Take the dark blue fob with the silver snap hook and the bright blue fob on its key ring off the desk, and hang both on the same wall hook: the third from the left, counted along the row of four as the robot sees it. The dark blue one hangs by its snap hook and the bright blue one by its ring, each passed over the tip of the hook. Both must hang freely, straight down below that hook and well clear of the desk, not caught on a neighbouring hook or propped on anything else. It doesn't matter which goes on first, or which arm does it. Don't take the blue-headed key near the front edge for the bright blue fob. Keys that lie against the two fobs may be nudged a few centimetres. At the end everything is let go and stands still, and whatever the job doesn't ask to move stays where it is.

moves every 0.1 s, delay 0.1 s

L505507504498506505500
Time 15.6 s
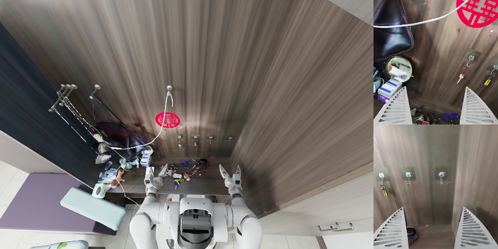C552 R575778371501534594600502498118e550740208 L446785371502537593594469510119e457740209

L509514508497513510495
L513516511496516512491e444522513
L514516512496516512493e441520517
L515516511496517513494
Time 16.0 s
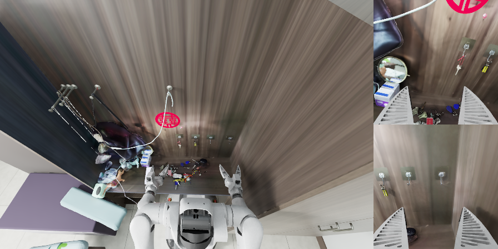C552 R575778371501534594600502498118e550740208 L448790373511542590598482496111e444746213

L514516511496517513500
L512517511496517513493
L512517511497517513500
L511517511497516513494
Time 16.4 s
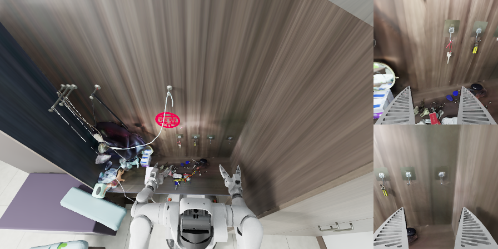C552 R575778371501534594600502498118e550740208 L453796377523549584597498474102e425752223

L511517511496516513500
L510517511496516513493
L510516512496516513495
L510517511496516513493
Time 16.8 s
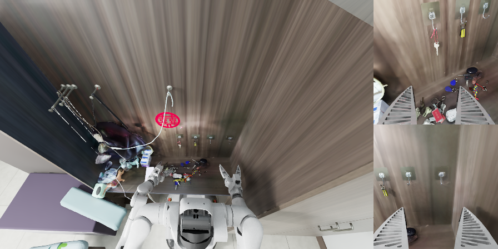C552 R575778371501534594600502498118e550740208 L458803381532558575588512453094e408754239

L509516511496516514500
L508516511496516514493
L507515513497516514500
L506515513497516513494
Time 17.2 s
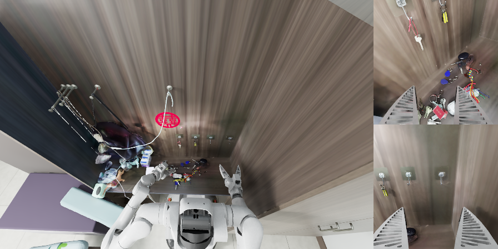C552 R575778371501534594600502498118e550740208 L463810384536568563572523434085e395750259

L506515513497516513500
L505514514497515514493
L504512516497515514495
L502510519498515514493
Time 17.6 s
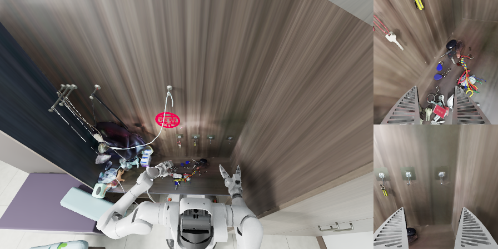C552 R575778371501534594600502498118e550740208 L469818386537578550550529418076e388743281

L500508522499515514500
L501506523499515514494
L502504525500515513500
L504501528501514513493
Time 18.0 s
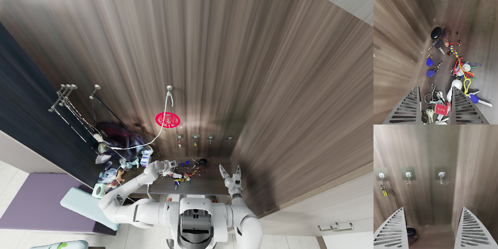C552 R575778371501534594600502498118e550740208 L472827388532587537524530408068e388736303

L507502526500515512495
L510501526499515511493
L510503525499515512500
L512505523499515512493
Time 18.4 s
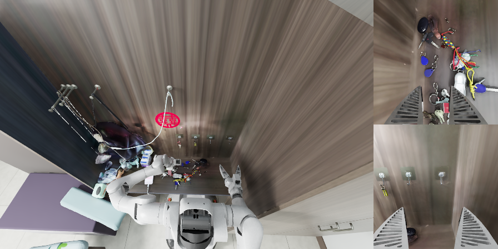C552 R575778371501534594600502498118e550740208 L474833394522594527499528404058e394734322

L513506522499516511500
L513507520498516511494e528486542
L513509517497516512500e532482543
L512505522498516512493
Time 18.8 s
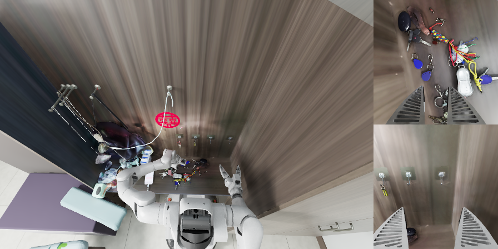C552 R575778371501534594600502498118e550740208 L478839398511598518473521406050e406732337

L513506522499516511495
L511515518498515511495
L509519515497514510500e541486529
L507513512498510507500e533483523
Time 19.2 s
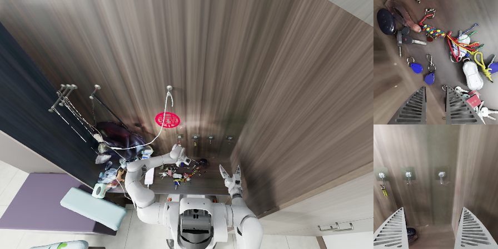C552 R575778371501534594600502498118e550740208 L482846403498599513451511413043e420729349

L505504518501507505500
L503507513500506504500
L502511507499505503500
L501509506499504503500e518490509
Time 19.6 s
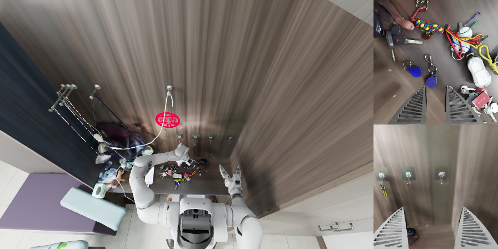C552 R575778371501534594600502498118e550740208 L483850407492599512442505419042e430725355

L501507505500504503500e518487510
L503500510501503502500
L503501508
L501505503499502501500
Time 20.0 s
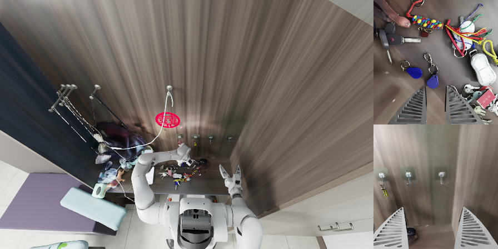C552 R575778371501534594600502498118e550740208 L483853409489599512439503421042e436723357

L501506502499503501500e513493505
L501506501499503501500e514491505
L502498507
L502498505
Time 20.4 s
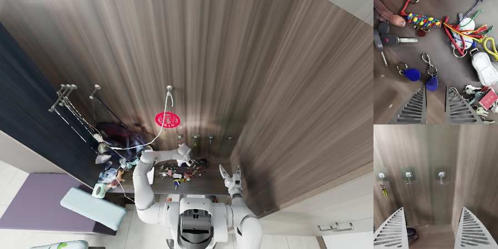C552 R575778371501534594600502498118e550740208 L483856409488599511436501423042e439721358

hold
hold
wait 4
L500502501
L501504502
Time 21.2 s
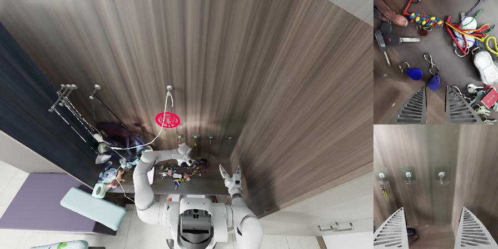C552 R575778371501534594600502498118e550740208 L483856410488599512436501423042e440721359

L501505501
L501505499
L500506499e508496502
L501507499e510496503
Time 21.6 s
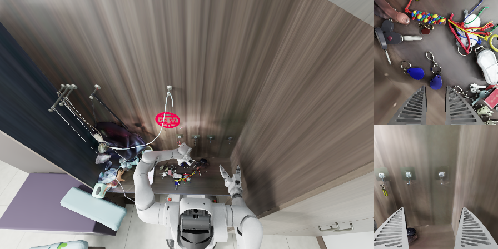C552 R575778371501534594600502498118e550740208 L483857410488599511436501423042e441721359

L502502506
L502501504
L500504500
L500506499
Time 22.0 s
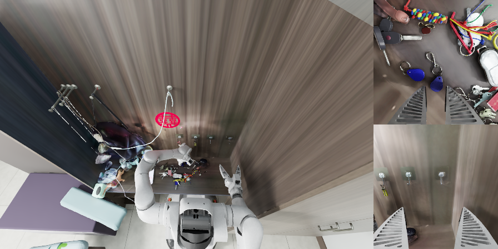C552 R575778371501534594600502498118e550740208 L484858411488599512436501423042e444721359

L500507498
L500506498
L500504498e506498501
L499503498e506497501
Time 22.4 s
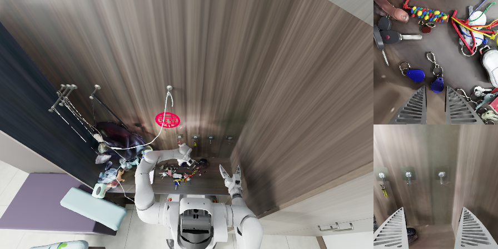C552 R575778371501534594600502498118e550740208 L484860411488599512436501423042e445721359

L500500500
L500500500
hold
hold
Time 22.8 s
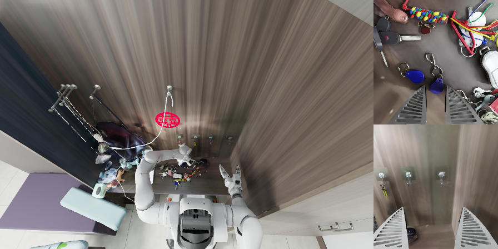C552 R575778371501534594600502498118e550740208 L484860411488599512436501423042e445721359

L500500500500500500470
L500500500500500500470
L499500499500500500486
L499500499500500500486
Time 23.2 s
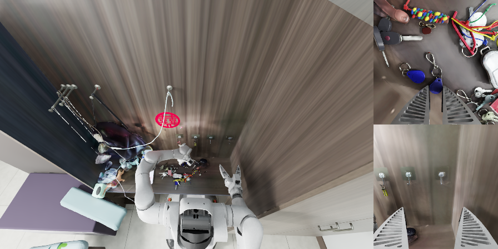C552 R575778371501534594600502498118e550740208 L484860412488599512436501423027e445721359

L500490497500500500486
L500480496
L499483500e495484503
L499492503e500490502
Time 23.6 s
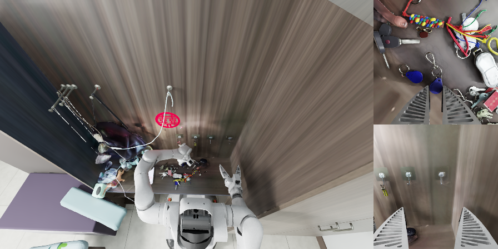C552 R575778371501534594600502498118e550740208 L484857409488599511436501424027e443719360

L500497504
L501498503
L501499502
L501499502
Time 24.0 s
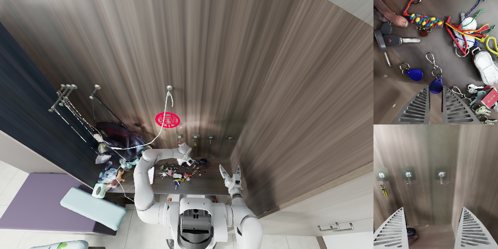C552 R575778371501534594600502498118e550740208 L484856410488599511436501423027e443717360

hold
hold
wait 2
L505491499501496497506
L510483499502492494500
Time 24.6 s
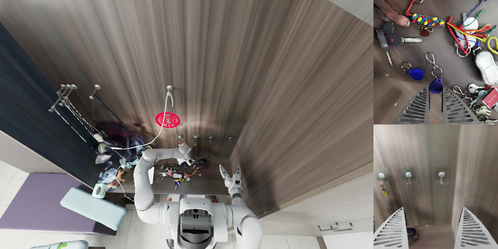C552 R575778371501534594600502498118e550740208 L484855410489599512437502423027e442717360

L514478500503488491500
L515479499504486489500
L516480498504485489500
L515482495503485489500
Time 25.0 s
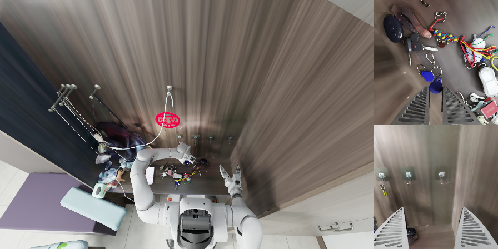C552 R575778371501534594600502498118e550740208 L491846410500599515451513414027e434715359

L516482495503484490500
L515482494503484490500
L516482494502484490500
L516482493502484490500
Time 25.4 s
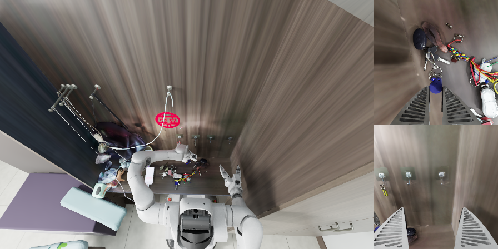C552 R575778371501534594600502498118e550740208 L499837409511597522474524406027e427717356

L516482493502484491500
L517483491502484492500
L518482491502484492500
L520482489502484492500
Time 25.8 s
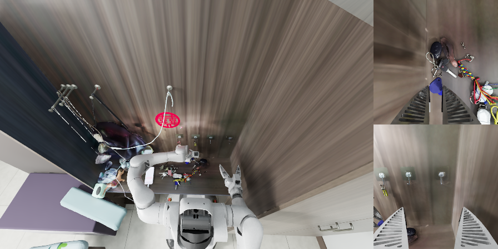C552 R575778371501534594600502498118e550740208 L506827409518594530500530405027e423722353

L520483489502483493500
L521471499505480493500e512471513
L523460503507476493500e517478513
L526455500508473493500e521490511
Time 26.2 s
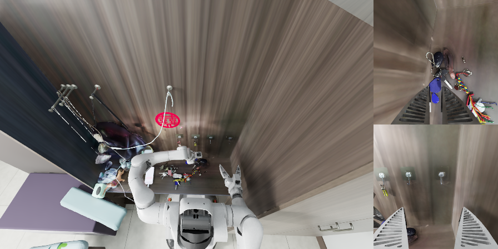C552 R575778371501534594600502498118e550740208 L513824405521592533516530406023e425721354

L528450499508470493492e525486513
L530447497509468492495e536435521
L500500500500500500495
L500500500500500500500
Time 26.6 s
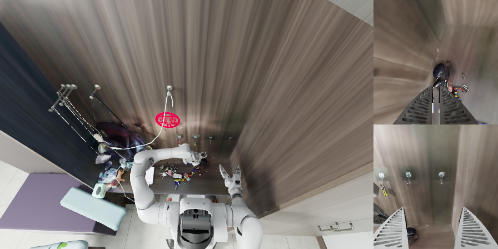C552 R575778371501534594600502498118e550740208 L522818402523589540530532410013e430717357

L501498498
L507499496
L501502498
Le499509498
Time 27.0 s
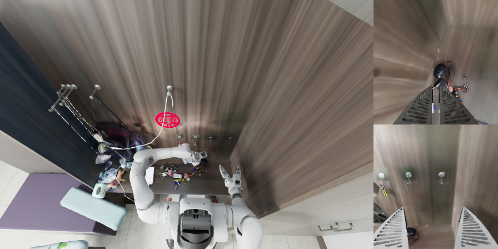C552 R575778371501534594600502498118e550740208 L522818402523589540531532411013e430715357

Le499509498
L499503498
hold
hold
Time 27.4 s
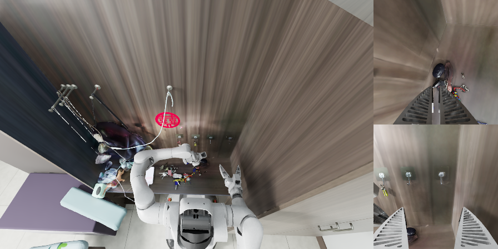C552 R575778371501534594600502498118e550740208 L522818401523589540531532410013e430717357

hold
L497509498496494501508
L492521493491489502508
L492527490488486502513
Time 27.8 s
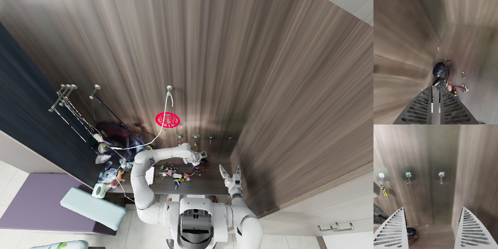C552 R575778371501534594600502498118e550740208 L520820401520590538536529411017e431718357

L492527490489486502509e519494507
L493526491489486502513e520488508
L493519499491485502509
L493519499491485502513
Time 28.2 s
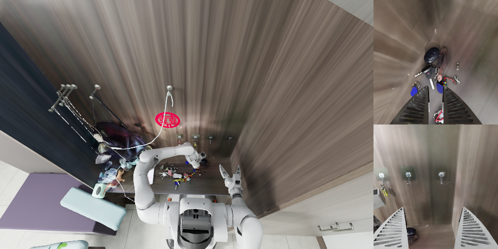C552 R575778371501534594600502498118e550740208 L516832396510596525552516416032e438718359

L493523493489486502510
L496527493489487502508e526494504
L499526495491489501505e528492504
L503515503495491500500
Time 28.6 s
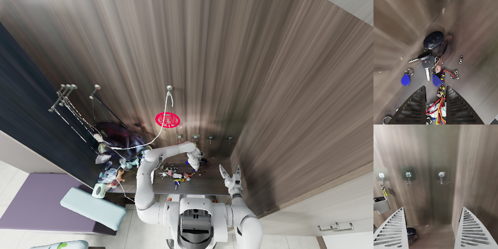C552 R575778371501534594600502498118e550740208 L512842392503599512566507425043e447718360

L504512503496492500500
L504513499495494500500
L503513497495495500500e520498500
L501510497497497501500e518496500
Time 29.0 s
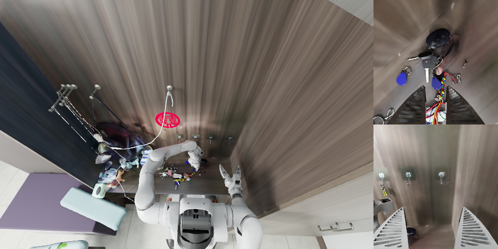C552 R575778371501534594600502498118e550740208 L512849392500600504573503432045e455717360

L504504503498497500500
L505503502498497499500
L502505500498497500500
L500506499
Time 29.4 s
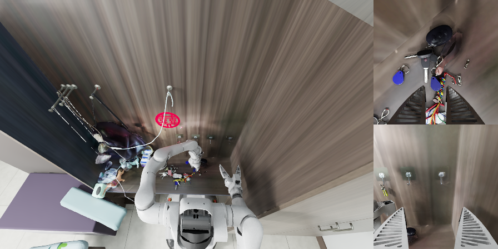C552 R575778371501534594600502498118e550740208 L513850394500600503576502435045e460717360

L501507497498498500500
L500505497e511497499
L500503497e509496500
L505497504
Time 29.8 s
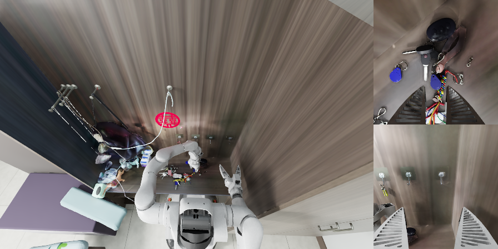C552 R575778371501534594600502498118e550740208 L512853392499600500577501436045e463717360

L506497502
L504499500
L503499500
L502499500
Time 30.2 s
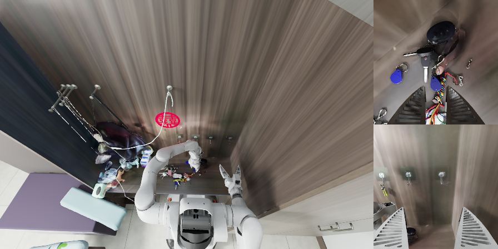C552 R575778371501534594600502498118e550740208 L513853393499600501577501436045e463716360

hold
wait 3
L500503500497495495500
L500505499493491490500
L496506501495493494500
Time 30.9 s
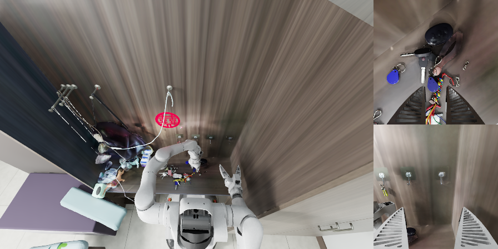C552 R575778371501534594600502498118e550740208 L515853392505600498580494440045e461717360

L494506500496494495495
L497506496495492492495
L494507499495493493495
L495507498495493492495
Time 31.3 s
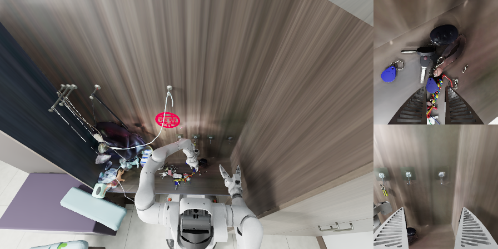C552 R575778371501534594600502498118e550740208 L514854392516598492584482449040e456718360

L496507497494491491495
L493508499495492494500
L495506500498497498500
L497503499
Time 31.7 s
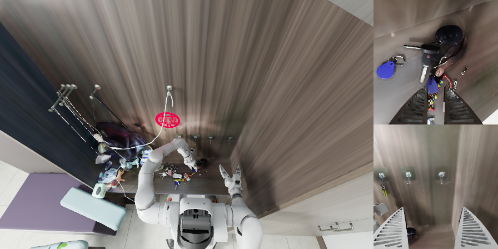C552 R575778371501534594600502498118e550740208 L514856392527595487586470459035e452721360

L498502498
L498502498
L498502498
L499502498
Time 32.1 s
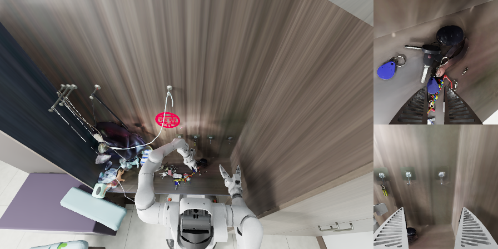C552 R575778371501534594600502498118e550740208 L513856392527595487586470459035e452721360

hold
hold
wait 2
L499501500
L498503500501499502500
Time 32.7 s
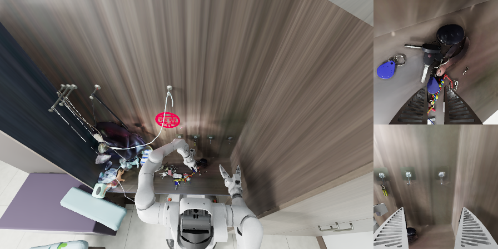C552 R575778371501534594600502498118e550740208 L513857392527595487586470459035e452721360

L498505500
L500504500501500502500
L500503502
L500502502
